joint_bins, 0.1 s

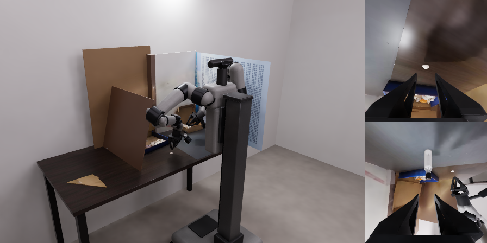R joints -82 32 -133 -82 -104 40 16, 366 -89 129, 27 79 -56, -95 32 0, 34. L joints -13 75 -61 -146 -77 3 -75, 263 137 52, 18 11 -98, -43 90 2, 40. Camera -1056 1175 845, 72 -61 -34, -65 -76 0

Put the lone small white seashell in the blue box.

128 128 128 128 128 128 128 102 127 127 127 130 128 129 130 118
